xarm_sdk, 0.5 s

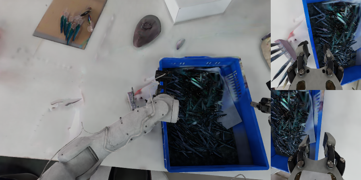R 494 -563 139, 47 23 -85, 19 -97 -16, 47. L 492 -136 148, 50 -17 -85, -7 -99 16, 49. Camera 231 -16 916, 34 3 -94, 9 -100 0
right.set_servo_cartesian([493.6, -563.5, 139.0, -169.3, -30.0, 5.7])
right.set_gripper_position(334)
left.set_servo_cartesian([491.6, -136.3, 147.8, 169.5, -30.3, 1.3])
left.set_gripper_position(348)

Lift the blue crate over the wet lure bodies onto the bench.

right.set_servo_cartesian([493.3, -564.3, 139.2, -169.4, -30.0, 5.6])
right.set_gripper_position(324)
left.set_servo_cartesian([479.7, -136.2, 136.2, 169.5, -30.0, 1.9])
left.set_gripper_position(345)
